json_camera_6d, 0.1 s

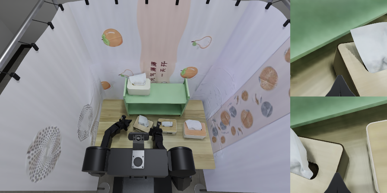R 72 259 1306, -12 -34 93, 96 22 20, 0. L -125 213 1351, 69 -30 65, 70 49 -52, 0. Camera 1358, 0 -52 -85
{"right": {"position": [0.072, 0.259, 1.306], "rotation": [0.271, -0.914, -0.303, 0.956, 0.217, 0.199], "gripper": 0.000}, "left": {"position": [-0.125, 0.213, 1.351], "rotation": [0.158, -0.820, -0.550, 0.702, 0.485, -0.521], "gripper": 0.000}}

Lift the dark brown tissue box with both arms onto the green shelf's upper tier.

{"right": {"position": [0.075, 0.271, 1.310], "rotation": [0.273, -0.920, -0.282, 0.956, 0.226, 0.189], "gripper": 0.000}, "left": {"position": [-0.119, 0.210, 1.351], "rotation": [0.169, -0.811, -0.560, 0.691, 0.503, -0.519], "gripper": 0.000}}
